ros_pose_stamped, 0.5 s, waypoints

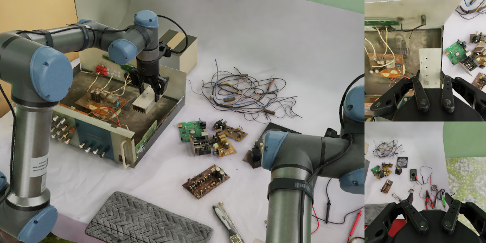R 370 -467 401, 45 -1 -89, -2 -100 0, 87. L 609 244 143, 0 1 -100, 0 -100 -1, 55. Camera -581 -507 1307, 65 34 -68, 46 -89 0
right_pose: {position: {x: 0.3698, y: -0.4674, z: 0.4009}, orientation: {x: 0.973, y: -0.008, z: 0.232, w: 0.004}}
right_gripper: {position: 0.0873}
left_pose: {position: {x: 0.6089, y: 0.2437, z: 0.1426}, orientation: {x: -1.000, y: 0.000, z: -0.002, w: 0.003}}
left_gripper: {position: 0.0547}

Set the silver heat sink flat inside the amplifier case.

left_pose: {position: {x: 0.6244, y: 0.2811, z: 0.0707}, orientation: {x: -1.000, y: -0.001, z: 0.000, w: 0.003}}
left_gripper: {position: 0.0144}
